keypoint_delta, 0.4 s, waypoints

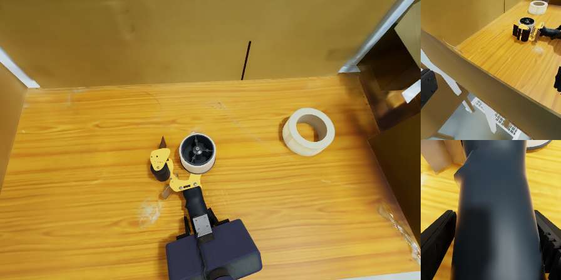R -4 546 55, -22 71 67, 95 0 31, 48. L -501 310 -4, 65 45 62, 68 3 -74, 82. Camera 575, 3 92 40, 100 -4 0

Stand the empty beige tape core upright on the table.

R493493499543499514458499486 L585468601493529394568530438
